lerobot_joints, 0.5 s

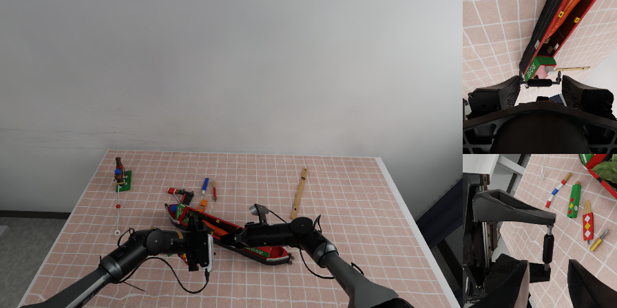R joints 19 91 -56 77 55 -50, 285 -12 204, 9 89 -45, 44 -44 -78, 30. L joints -29 82 -56 -38 34 86, 283 38 181, 35 -57 -74, 93 9 37, 59. Camera -43 -37 890, 70 2 -71, 3 -100 0
{"right_j1.pos": 19.2, "right_j2.pos": 90.8, "right_j3.pos": -55.9, "right_j4.pos": 76.6, "right_j5.pos": 54.9, "right_j6.pos": -50.4, "right_grip.pos": 30, "left_j1.pos": -29.2, "left_j2.pos": 81.7, "left_j3.pos": -56.0, "left_j4.pos": -37.9, "left_j5.pos": 34.1, "left_j6.pos": 86.1, "left_grip.pos": 59}

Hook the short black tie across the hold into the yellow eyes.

{"right_j1.pos": 22.0, "right_j2.pos": 91.8, "right_j3.pos": -59.9, "right_j4.pos": 74.1, "right_j5.pos": 53.9, "right_j6.pos": -45.8, "right_grip.pos": 29, "left_j1.pos": -28.1, "left_j2.pos": 78.3, "left_j3.pos": -52.8, "left_j4.pos": -42.8, "left_j5.pos": 29.5, "left_j6.pos": 89.8, "left_grip.pos": 19}
